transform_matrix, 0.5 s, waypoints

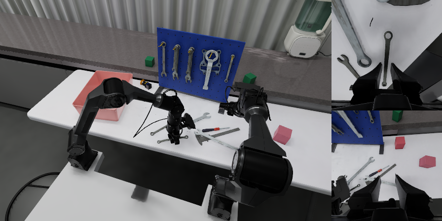R 300 -289 202, 57 1 -82, 1 -100 0, 36. L 223 -40 13, -3 1 -100, -86 -51 2, 22. Camera -303 -180 765, 66 22 -72, 32 -95 0
right matrix: 0.820 0.012 0.572 0.300 0.010 -1.000 0.006 -0.289 0.572 0.001 -0.820 0.202; gripper: 0.036
left matrix: 0.506 -0.862 -0.026 0.223 -0.862 -0.506 0.012 -0.040 -0.024 0.016 -1.000 0.013; gripper: 0.022

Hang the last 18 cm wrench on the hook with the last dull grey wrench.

right matrix: 0.820 0.012 0.572 0.300 0.010 -1.000 0.007 -0.289 0.572 0.000 -0.820 0.202; gripper: 0.037
left matrix: 0.608 -0.792 0.060 0.279 -0.791 -0.610 -0.042 0.119 0.070 -0.022 -0.997 0.104; gripper: 0.070
